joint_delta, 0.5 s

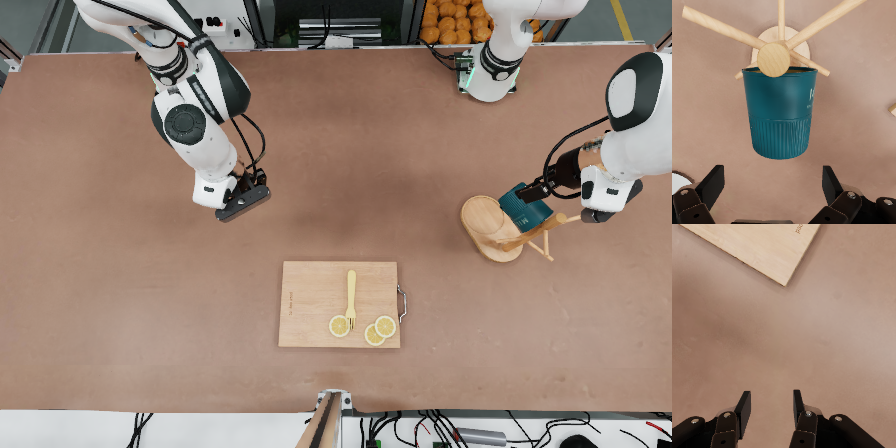R joints 15 14 17 -113 0 126 1, 503 -204 199, -3 6 -100, 50 -86 -7, 42. L joints -5 4 2 -109 -10 99 -38, 509 455 300, -23 -18 -96, 60 -80 1, 89. Camera 872 46 1050, -34 -3 -94, -1 100 -3

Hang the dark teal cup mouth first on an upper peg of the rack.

R500500500500500500500499 L500510498507500501495501
